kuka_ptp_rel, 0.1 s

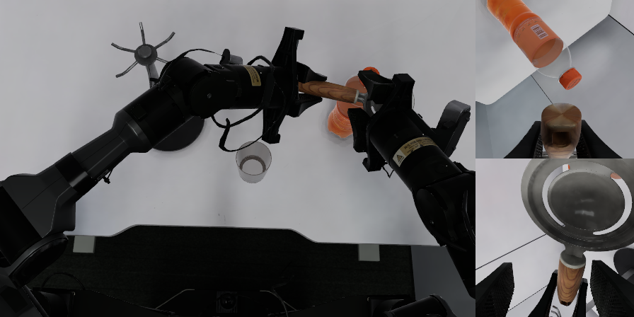R joints 21 59 -50 -1 27 106, 310 -202 332, 81 29 -52, -56 9 -82, 56. L joints -47 109 -101 -29 38 -94, 336 -136 302, 29 -75 -59, 79 -16 59, 24. Camera 28 -30 971, 28 1 -96, 2 -100 0

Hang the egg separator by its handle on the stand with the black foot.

R: PTP_REL {A1 0.14, A2 -1.77, A3 -0.42, A4 -0.15, A5 2.18, A6 0.18}
R: GRIP(55.6)
L: PTP_REL {A1 0.51, A2 -1.55, A3 1.69, A4 -0.25, A5 0.28, A6 2.75}
L: GRIP(0.0)
